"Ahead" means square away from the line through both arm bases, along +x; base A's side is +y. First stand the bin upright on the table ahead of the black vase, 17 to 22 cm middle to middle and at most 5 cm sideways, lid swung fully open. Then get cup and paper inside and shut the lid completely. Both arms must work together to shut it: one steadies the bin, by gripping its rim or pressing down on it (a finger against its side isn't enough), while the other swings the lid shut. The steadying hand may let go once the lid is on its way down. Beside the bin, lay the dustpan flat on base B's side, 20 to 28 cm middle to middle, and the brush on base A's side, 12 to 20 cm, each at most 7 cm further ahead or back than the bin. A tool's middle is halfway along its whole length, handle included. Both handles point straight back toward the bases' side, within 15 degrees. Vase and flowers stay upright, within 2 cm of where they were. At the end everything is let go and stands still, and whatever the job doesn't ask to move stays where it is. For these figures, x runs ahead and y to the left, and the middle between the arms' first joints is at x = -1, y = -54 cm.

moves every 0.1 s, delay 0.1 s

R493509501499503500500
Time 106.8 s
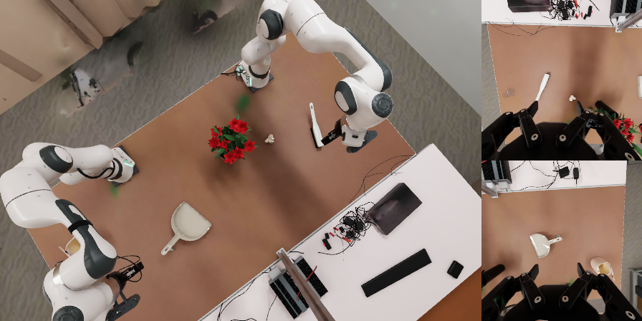C582 R393743178496600498416495446089e328699273 L599753315497600499419497441088e545702418

R486518502499506499500
R479525502498509499500
R473528505498511498500
R468530508497513497500
R465532511496514497500
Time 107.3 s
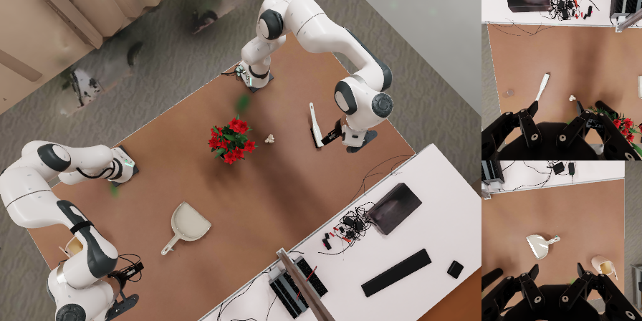C582 R389750177495600498412495452089e326699275 L599753315497600499419497441088e545702418

R464534512496515497500
R473525512496512497500
R473526512496512497500
R472528511496513497500
R469532510496514497500
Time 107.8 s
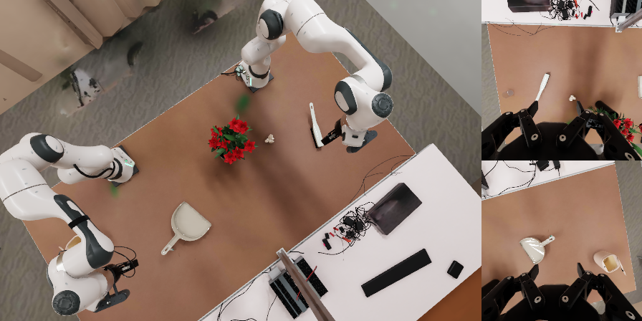C582 R379762179497600496406495465089e320697284 L599753315497600499419497441088e545702418

R474524509496511498500
R473525509496512498493
R472526508495513498493
R468530508495514498493
R473523507496511499500
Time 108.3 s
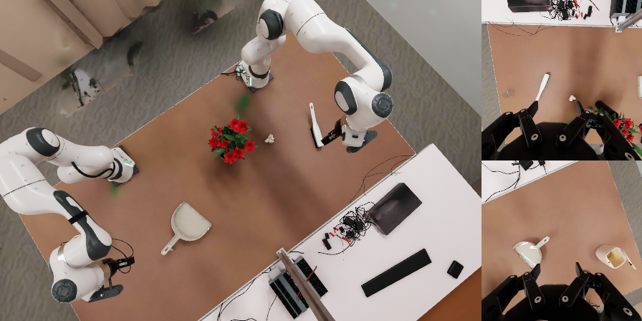C582 R370773180498600494402497479082e316697290 L599753315497600499419497441088e545702418

R472524507495511499494
R471525506494512499494
R467529506494514500494
R472522506495511500500
R471523507495511500491
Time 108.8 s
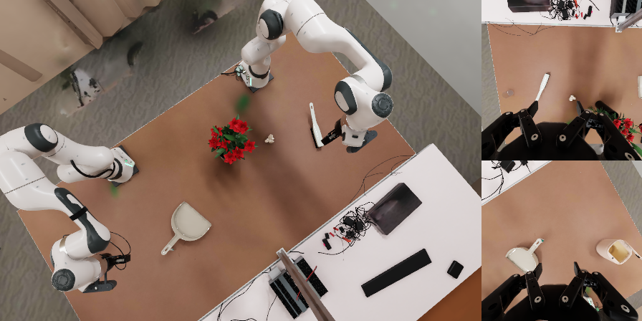C582 R361785182498600492400498493076e313697295 L599753315497600499419497441088e545702418

R470524506494512500491
R466529506494514500492
R472521506495511500500
R471522506495511501489
R471523505494512501488
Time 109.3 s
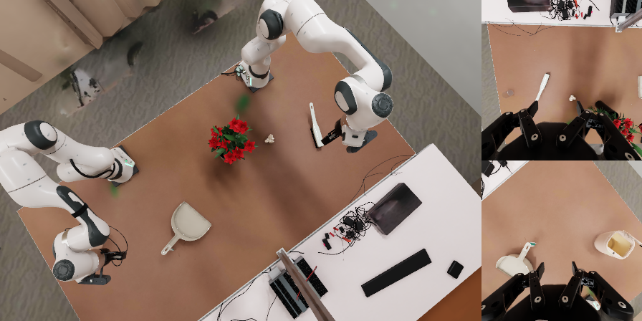C582 R352796183498599489400498506067e312698298 L599753315497600499419497441088e545702418

R467528505494514501488
R474521505495511500500
R471521506495511500490
R468520506494512501490
R464523506494513501490
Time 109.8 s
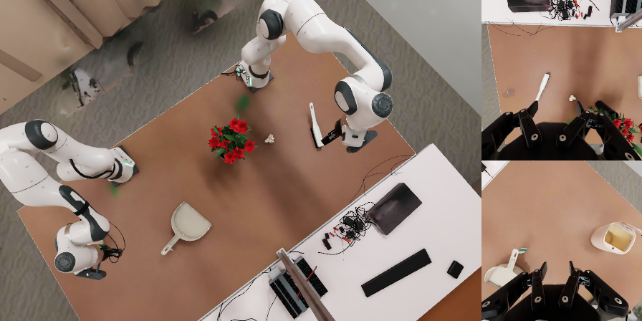C582 R341808184495599487402498521047e312698300 L599753315497600499419497441088e545702418

R458523507494514501492
R455521508494514501494
R456517508494514501494
R455511509494513501500
R454507509494513501500
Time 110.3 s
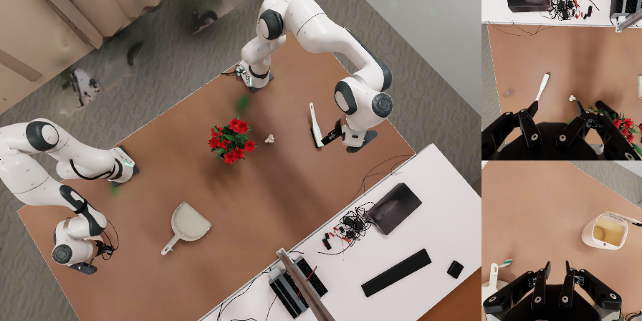C582 R328817186492598484406498535039e312698300 L599753315497600499419497441088e545702418

R457503508494512501500
R455500509494511501500
R454498509495511501500
R458497509495510501500
R457496509495510501500
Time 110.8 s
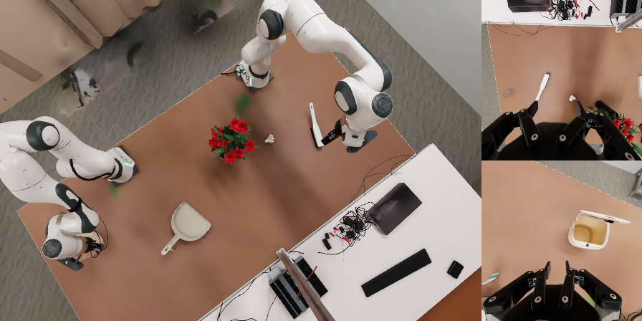C582 R312821188489598483412498547039e313699303 L599753315497600499419497441088e545702418

R458496508495510502500
R460496508495509502500
R472496506495507501500
R476496506496506501500
R480495505496505501500
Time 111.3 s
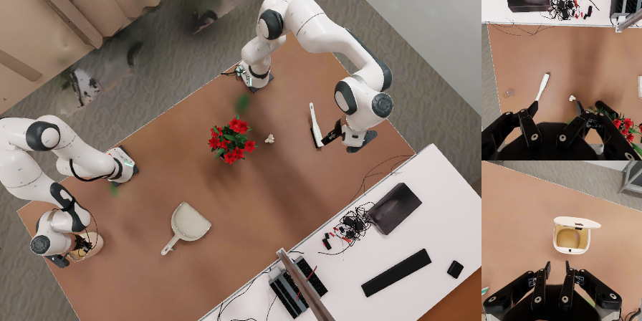C582 R298821190487597482417499556039e313699305 L599753315497600499419497441088e545702418

R480495505496505502500
R481495505496504502500
R484495505496504501500
R486495504496504501500
R487495504497503501500
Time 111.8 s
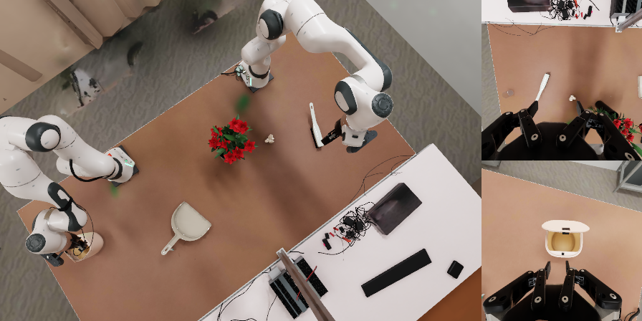C582 R292821191485597482420499560039e313699306 L599753315497600499419497441088e545702418

R487495504497503501500
R488495504497503501500
R490495503497502502500
R492495502497502502500
R495495502497501501500
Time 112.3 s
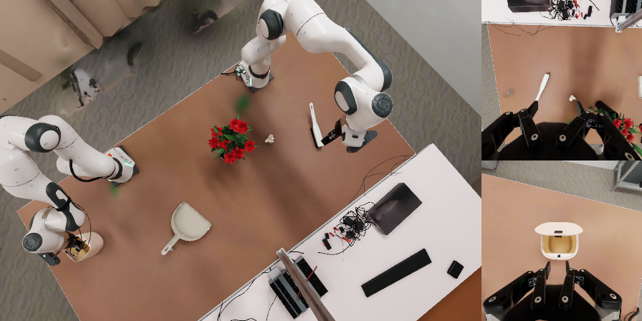C582 R288821192485597482421499562039e313699306 L599753315497600499419497441088e545702418

R496495502497501501500e497503511
R497495502497501501500
R498495502497501501500
R501495501497501501500
R502495501497501501500
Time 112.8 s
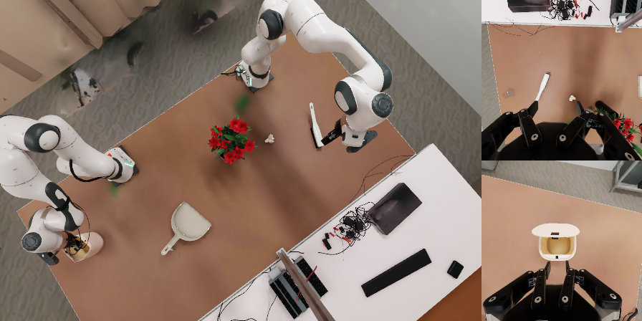C582 R287821192484597482422499562039e313699306 L599753315497600499419497441088e545702418

R503495501497501500500
R503495501497501500500
R503495500497501500500
R503495500497501500500
R503495500497501500500
R503495501497501500500
R498493494497501500500 L507508511500501500500
R493492488497502500500 L513517521500502499500
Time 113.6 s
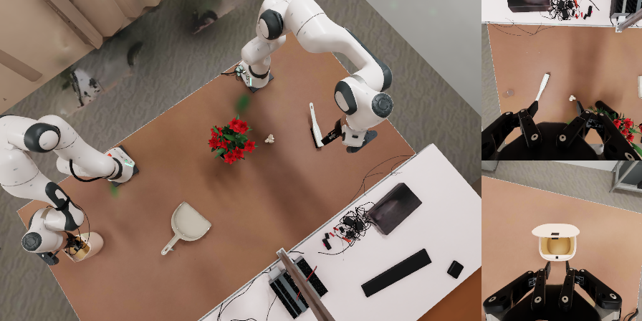C582 R287821192484597481422499562039e313699306 L599753315496600499419497441088e545702419

R488492482498502501500 L519524531499503499500
R484491477499503501500 L522527539498504498500
R482492473 L520526544498505498500
R480495471 L517524546497505498500
R480497470501502501500 L515523545497505498500
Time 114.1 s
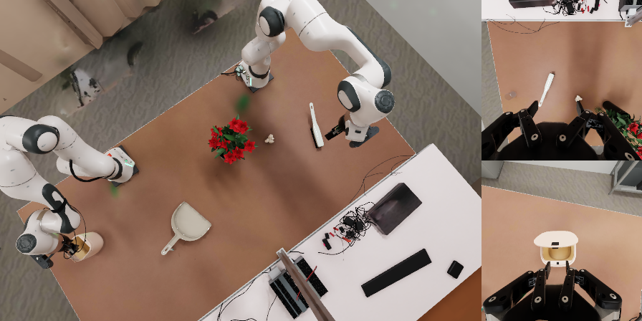C582 R283818188483596478423501564039e312699304 L608762323497600500418497443088e544701423

R481497470 L514523544497505498500
R481497470502502500500 L514524543497504498500
R481495470 L514524542497504498500
R482493471 L515525542497505498500
R482492473 L515524542497505498500
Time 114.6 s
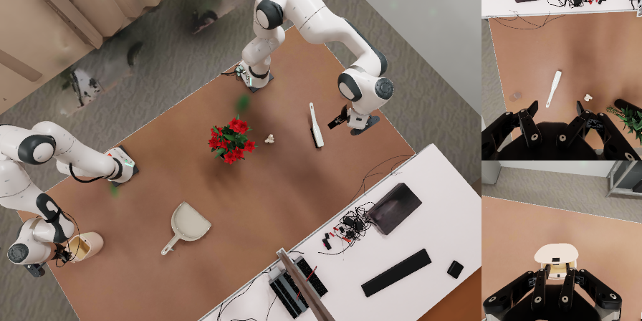C582 R276816179481596478426501567039e311698296 L616772337498600499416498446088e541699430

R482494474 L515524541497505498500
R481496474 L515523541497505498500
R481498474 L515523541497505498500
R483501475 L515523540497505498500
R485503477 L516523540497505497500
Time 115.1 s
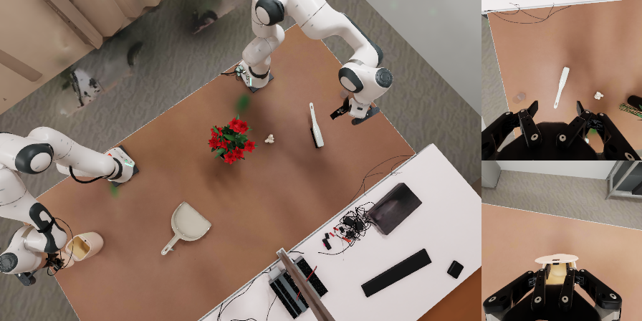C582 R270813172481596478426501567039e310697288 L624783351498600497413497450088e539698435

R486505479 L516522540497505497500
R489505482 L516522540498505497500
R490505484 L516522540498505497500
R492504485 L516522539498505497500
R495503488 L516522539498505497500
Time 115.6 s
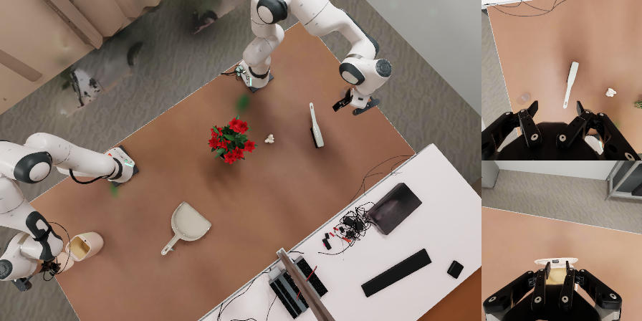C582 R265814167481596480426500567039e309698281 L632794364499600496411497454088e539698437

R497502490 L517522540498506497500
R498501492 L517522539498506497500
R499501493 L518522539498505497491
R499501493 L518523537498505497491
R499501494 L519525536499505497492
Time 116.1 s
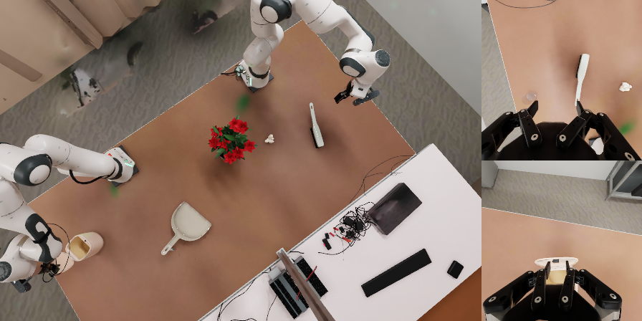C582 R264814166481596480426500567039e309698279 L639803378500600494409498458084e540698439

R499501494 L521526535499505498492
R499501494 L522528535499505498492
R499501494 L523529534499505498493
R499501494 L524529533498505499490
R499501494 L523529532498505499490
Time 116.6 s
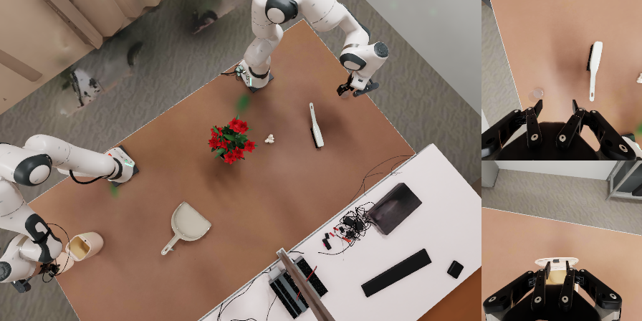C582 R264814165482596480426500567039e309698279 L647813393502600493407499463071e544698439

R499501496 L523529531497504499491
R500501498 L523529530497504499489
L523529530497504499489
L522527528497504499490
L518520520497503499500
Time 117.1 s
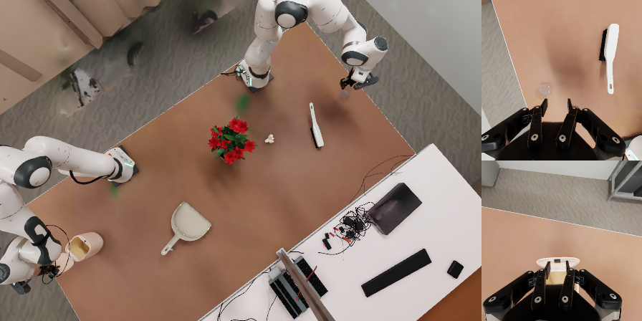C582 R264815164482596480425500566039e309698277 L654823406502600492406500467050e551700436

L517516516497503499487
L517513513498503499487
L517511511498502499488
L517509510498502499500
L516508509498502499500
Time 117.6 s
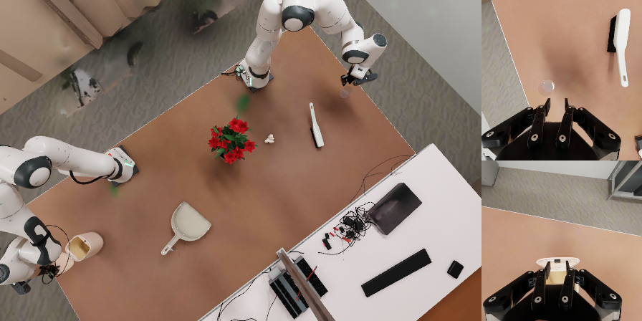C582 R264815164482596480425500566039e309698277 L658830413502600491405499470037e556702435

L515507507
L514506506
L513505505
L513505505
L513505505498501499500
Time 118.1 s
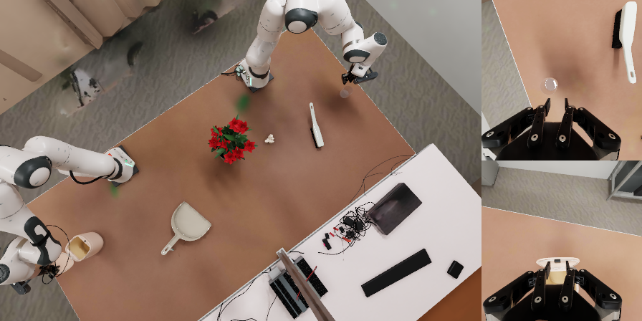C582 R264815164482596480425500566039e309698277 L660833417502600491404499471037e559703434

L512504503498501499500
L510502501
L509501500
L508500499
L508499499
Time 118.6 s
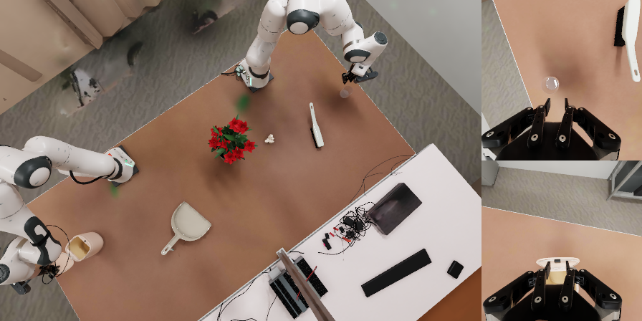C582 R264815164482596480425500566039e309698277 L661834418502600491404499471037e560703433

L508499499
L508499499
L508499499
L508499499
L507500499
L505501500
L503501500
hold
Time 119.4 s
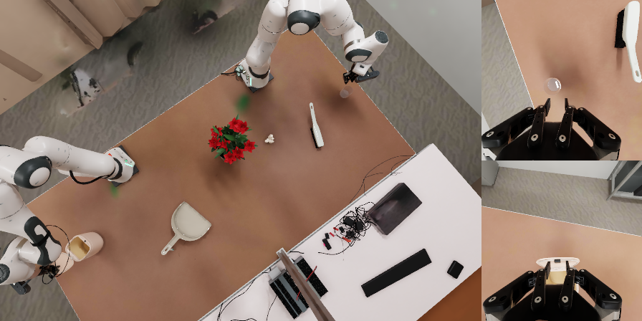C582 R264815164482596480425500566039e309698277 L663833418503599489404500472037e561704433

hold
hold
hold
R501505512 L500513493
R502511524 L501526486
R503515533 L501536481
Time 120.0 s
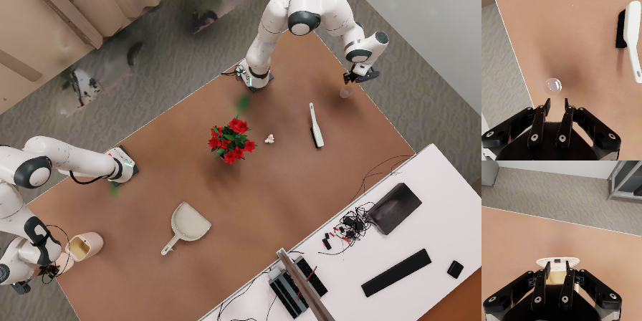C582 R264815165482597481425500567039e309698278 L664834417503599489404500471037e562704432

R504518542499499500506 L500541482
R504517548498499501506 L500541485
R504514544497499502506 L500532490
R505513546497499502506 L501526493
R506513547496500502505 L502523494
